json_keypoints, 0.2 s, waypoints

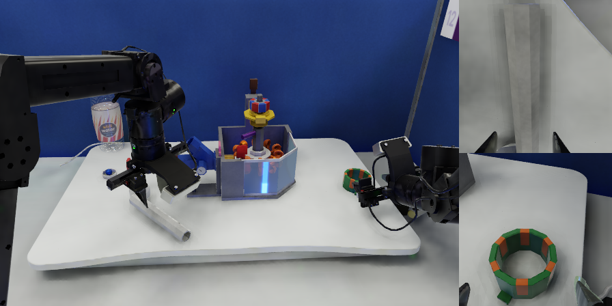R 419 -320 40, 89 24 -38, 26 -97 1, 75. L 362 133 64, 7 1 -100, -70 72 -5, 41. Camera -209 29 465, 88 -6 -48, -7 -100 0
{"right": {"points": [312.0, -348.2, 85.3, 406.9, -273.7, 39.4, 431.6, -365.4, 40.0]}, "left": {"points": [353.8, 132.7, 183.6, 341.0, 155.5, 62.5, 383.7, 111.5, 65.3]}}

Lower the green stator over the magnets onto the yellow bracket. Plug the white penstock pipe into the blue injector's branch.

{"right": {"points": [324.3, -344.5, 79.1, 419.1, -269.5, 33.3, 444.1, -362.4, 34.0]}, "left": {"points": [354.5, 133.1, 168.4, 341.7, 155.8, 47.3, 384.5, 111.5, 50.1]}}
